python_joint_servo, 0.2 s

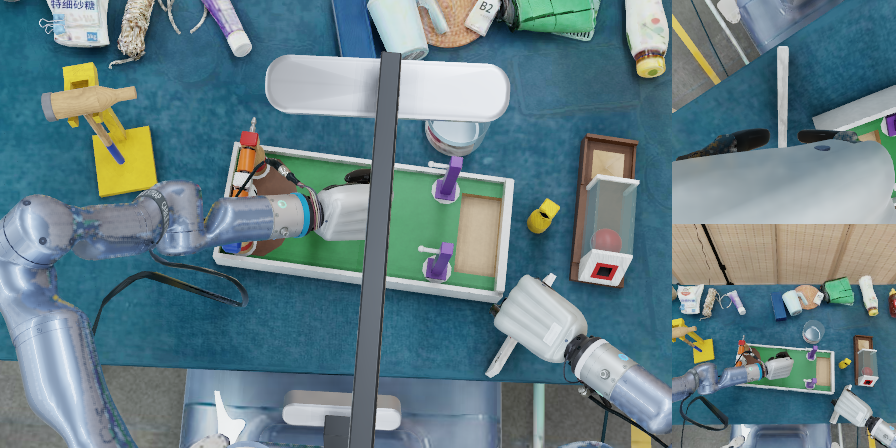R joints 24 -58 -8 -109 -108 55 -43, 244 -246 85, 7 -4 -100, 49 87 0, 27, tips -6 96 116, -22 116 143, -25 79 89, -39 79 74, -58 82 68. L joints -67 -84 -12 -79 117 26 40, 421 6 85, 49 9 -87, -10 -98 -16, 43, tips 4 91 126, 24 126 146, 24 77 86, 39 75 74, 56 75 66. Camera 32 7 1244, 28 2 -96, 6 -100 0
right.servo_j([0.425, -1.007, -0.137, -1.900, -1.891, 0.968, -0.757])
right.gripper.move(0.027)
right.move_thumb(-0.006, 0.096, 0.116)
right.move_index(-0.022, 0.116, 0.143)
right.move_middle(-0.025, 0.079, 0.089)
right.move_ring(-0.039, 0.079, 0.074)
right.move_little(-0.058, 0.082, 0.068)
left.servo_j([-1.163, -1.460, -0.208, -1.385, 2.045, 0.456, 0.691])
left.gripper.move(0.043)
left.move_thumb(0.004, 0.091, 0.126)
left.move_index(0.024, 0.126, 0.146)
left.move_middle(0.024, 0.077, 0.086)
left.move_ring(0.039, 0.075, 0.074)
left.move_little(0.056, 0.075, 0.066)

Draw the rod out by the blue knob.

right.servo_j([0.430, -0.986, -0.141, -1.918, -1.892, 0.965, -0.754])
right.gripper.move(0.033)
right.move_thumb(-0.006, 0.096, 0.115)
left.servo_j([-1.196, -1.276, -0.070, -1.464, 2.127, 0.638, 0.431])
left.gripper.move(0.050)
left.move_thumb(0.004, 0.092, 0.125)
left.move_index(0.024, 0.126, 0.145)
